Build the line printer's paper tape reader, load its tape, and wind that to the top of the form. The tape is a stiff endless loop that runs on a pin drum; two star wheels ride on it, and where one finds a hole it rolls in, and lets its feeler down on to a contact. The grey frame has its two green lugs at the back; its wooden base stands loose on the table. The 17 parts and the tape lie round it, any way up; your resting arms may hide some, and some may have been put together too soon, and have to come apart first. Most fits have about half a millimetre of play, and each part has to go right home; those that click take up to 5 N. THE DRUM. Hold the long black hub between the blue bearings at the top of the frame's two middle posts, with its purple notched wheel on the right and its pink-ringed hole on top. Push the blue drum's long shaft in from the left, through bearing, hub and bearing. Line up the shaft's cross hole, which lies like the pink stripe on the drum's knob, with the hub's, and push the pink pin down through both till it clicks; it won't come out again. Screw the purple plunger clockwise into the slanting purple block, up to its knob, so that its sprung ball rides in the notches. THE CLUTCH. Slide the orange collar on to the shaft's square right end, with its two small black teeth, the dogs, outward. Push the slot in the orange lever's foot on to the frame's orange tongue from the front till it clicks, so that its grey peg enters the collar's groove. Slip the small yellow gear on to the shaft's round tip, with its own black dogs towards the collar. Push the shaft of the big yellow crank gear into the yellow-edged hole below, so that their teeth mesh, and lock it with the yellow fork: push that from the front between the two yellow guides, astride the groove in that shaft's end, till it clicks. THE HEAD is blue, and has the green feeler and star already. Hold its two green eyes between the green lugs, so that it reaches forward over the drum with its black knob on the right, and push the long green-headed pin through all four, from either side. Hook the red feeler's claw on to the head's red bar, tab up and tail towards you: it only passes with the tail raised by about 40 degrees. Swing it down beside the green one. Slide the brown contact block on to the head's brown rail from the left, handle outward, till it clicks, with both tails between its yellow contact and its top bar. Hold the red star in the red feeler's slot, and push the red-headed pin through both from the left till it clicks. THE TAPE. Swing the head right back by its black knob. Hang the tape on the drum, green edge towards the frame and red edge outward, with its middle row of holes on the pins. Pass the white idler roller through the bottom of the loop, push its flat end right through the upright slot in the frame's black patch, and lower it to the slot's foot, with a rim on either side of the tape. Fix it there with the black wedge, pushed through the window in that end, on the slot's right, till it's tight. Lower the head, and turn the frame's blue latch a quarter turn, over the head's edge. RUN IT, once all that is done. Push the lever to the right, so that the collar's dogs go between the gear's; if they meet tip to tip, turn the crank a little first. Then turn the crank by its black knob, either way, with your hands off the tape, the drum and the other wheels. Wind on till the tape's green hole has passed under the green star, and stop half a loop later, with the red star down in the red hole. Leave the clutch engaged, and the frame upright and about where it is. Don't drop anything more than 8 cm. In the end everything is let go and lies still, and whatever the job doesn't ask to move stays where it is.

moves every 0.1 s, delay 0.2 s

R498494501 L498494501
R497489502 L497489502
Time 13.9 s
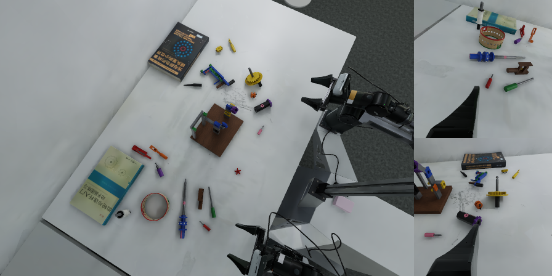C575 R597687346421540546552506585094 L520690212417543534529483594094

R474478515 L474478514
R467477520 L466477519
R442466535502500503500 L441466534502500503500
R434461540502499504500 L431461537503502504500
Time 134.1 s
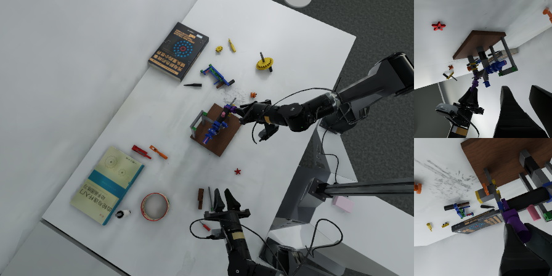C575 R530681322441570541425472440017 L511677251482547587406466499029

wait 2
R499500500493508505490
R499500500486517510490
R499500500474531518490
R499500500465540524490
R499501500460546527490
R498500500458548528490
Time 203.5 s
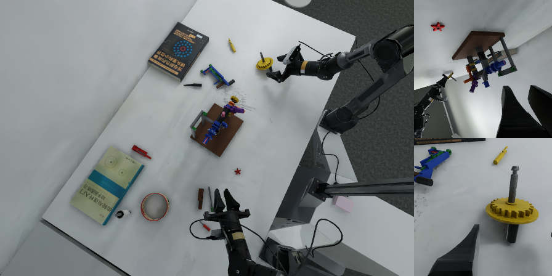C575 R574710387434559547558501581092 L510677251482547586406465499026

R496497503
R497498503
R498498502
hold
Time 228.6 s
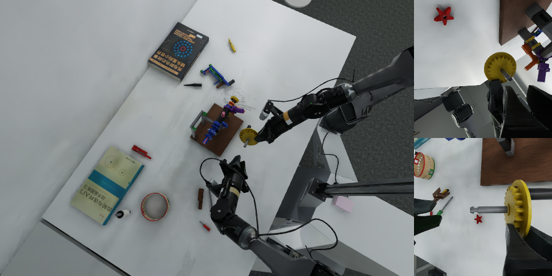C575 R548695303440578479546554571012 L527683275529554579437449558022

R510500532501512504490 L467485457503463488500
R510498552505518510490 L470487459505464488500
R514497579510525515490 L474489463505466489500
R510492590517526518490 L478493469505471491500
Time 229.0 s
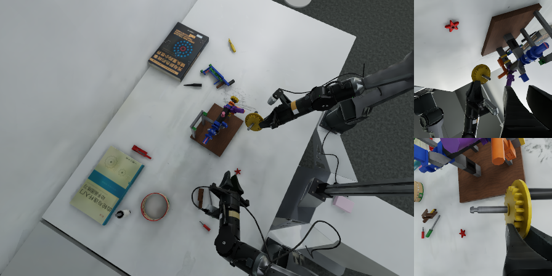C575 R553697317435576491555554563012 L517679261504551586414457529022

R503485584521522518490 L482495474505475492500
R500478580527519516490 L487497484503484495500
R501476581530519515490 L491498492502491498500
R508477583533519510490 L493499497501495500500
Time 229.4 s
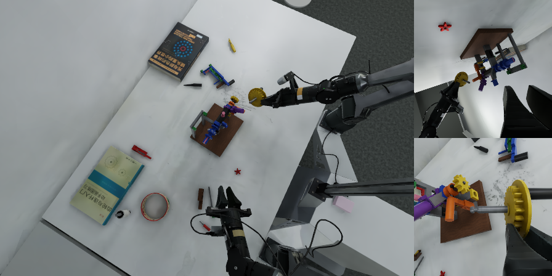C575 R555693347424559528561551561012 L512677251485547587406465503022

R514476582535520506490 L494500499500496500500
R522476577538520500490 L494500500500497500500
R529477575540520496490 L494499500
R526491559537513490490 L495499500
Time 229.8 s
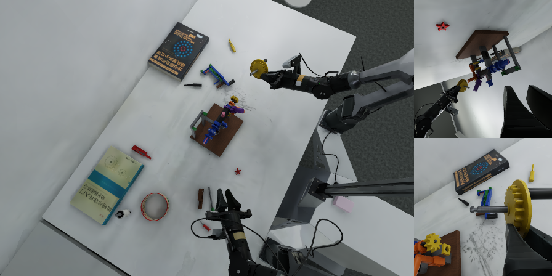C575 R558686372430538561571530564012 L511677251483547587406465501022

R520504542534506485490 L497499500
R500525504518492485490 L498500500
R483539475504481487490
R471543453494478490490
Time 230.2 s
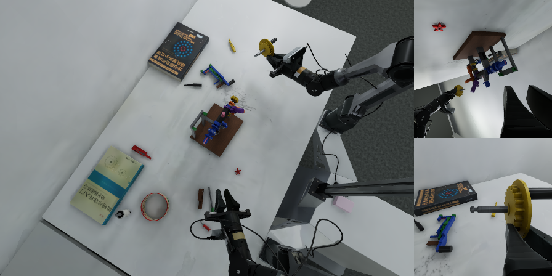C575 R563688385439526574577501563012 L511677251482547586406465499022

R466541442490478491490
R465529440491485494490
R465519442494492496490
R471509450496498499490
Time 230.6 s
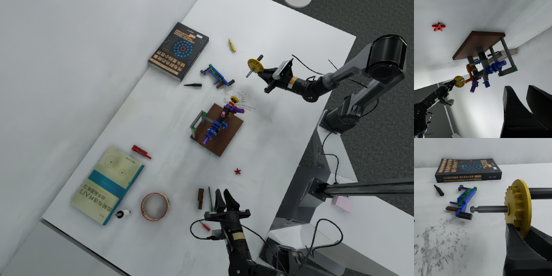C575 R551702365425540553557498582012 L511677251482547586406465499022

R480504459497502500490
R488503470498503500490
R492502476
R494502483
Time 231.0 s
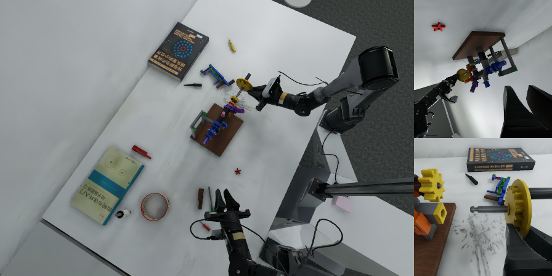C575 R543703352424542550556501583012 L511677251482547586406465499022

R494501486
R497501493
R499501498
hold
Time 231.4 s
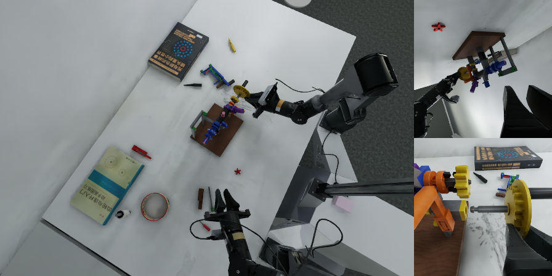C575 R540704346425542551556501583012 L511677251482547586406465499022

R502501501
R502500501
R502500501
hold
hold
